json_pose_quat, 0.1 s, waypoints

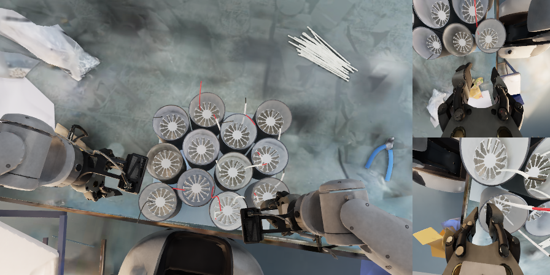R 247 -145 144, -9 34 -94, 97 26 0, 16. L 262 199 232, -3 -39 -92, -100 6 1, 40. Camera 239 7 928, 21 3 -98, 16 -99 0
{"right": {"position": [0.247, -0.145, 0.144], "rotation": [0.140, -0.599, -0.781, -0.108], "gripper": 0.016}, "left": {"position": [0.262, 0.199, 0.232], "rotation": [0.147, 0.673, -0.713, 0.132], "gripper": 0.040}}

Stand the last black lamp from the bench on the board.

{"right": {"position": [0.246, -0.144, 0.143], "rotation": [0.140, -0.597, -0.782, -0.108], "gripper": 0.000}, "left": {"position": [0.281, 0.219, 0.230], "rotation": [0.137, 0.721, -0.664, 0.141]}}
